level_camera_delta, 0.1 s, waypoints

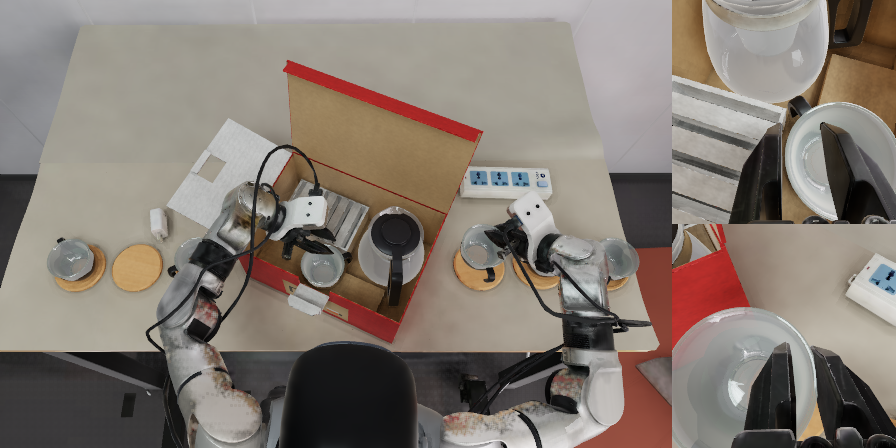R 258 753 344, -48 66 58, 78 2 62, 10. L -19 781 334, 74 67 -12, -15 -2 -99, 21. Camera 876, -1 90 43, 100 1 0

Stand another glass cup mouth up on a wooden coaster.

R517526504500506499490 L500500500500500500501
